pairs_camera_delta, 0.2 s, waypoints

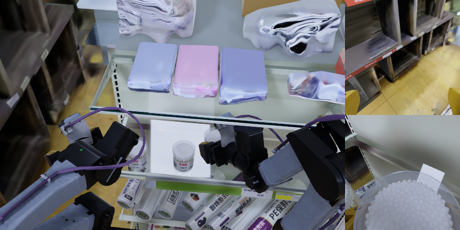R 120 74 996, -41 -26 87, 89 -33 32, 61. L -253 74 862, -65 -26 71, 73 -46 50, 82. Camera 846, 0 -70 -71

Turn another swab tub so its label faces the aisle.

R: position x=+23 y=+21 z=-31 rotation rx=-0.9 ry=+7.8 rz=+6.7 grip=-13 | L: position x=+2 y=-2 z=+1 rotation rx=+1.2 ry=+1.3 rz=-0.7 grip=+1
